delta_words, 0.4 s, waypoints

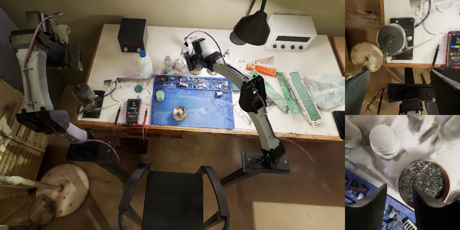R 111 913 740, -36 69 63, 86 -1 50, 37. L -420 678 536, 1 88 48, 100 1 -4, 87. Camera 984, 1 91 42, 100 -1 0

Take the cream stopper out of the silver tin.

R left 10 up 60 near 30 tipaway 3 tipleft 2 close 1 L right 0
